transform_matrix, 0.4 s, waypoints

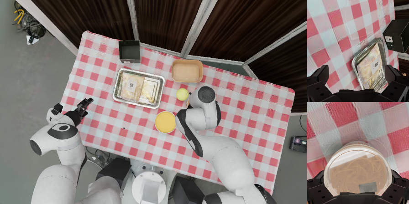R 562 -55 44, 0 -1 -100, -94 33 0, 77. L 389 433 156, 62 -21 -75, 71 -24 66, 85. Camera 379 113 1309, 10 3 -99, 29 -96 0
right matrix: -0.334 -0.943 -0.002 0.562 -0.943 0.334 -0.009 -0.055 0.009 -0.001 -1.000 0.044; gripper: 0.077
left matrix: 0.323 0.714 0.621 0.389 0.946 -0.243 -0.213 0.433 -0.001 0.656 -0.755 0.156; gripper: 0.085

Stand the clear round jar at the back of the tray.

right matrix: -0.312 -0.950 -0.005 0.555 -0.950 0.312 0.004 -0.059 -0.002 0.006 -1.000 0.056; gripper: 0.038
left matrix: 0.325 0.714 0.620 0.389 0.946 -0.244 -0.214 0.433 -0.001 0.656 -0.755 0.156
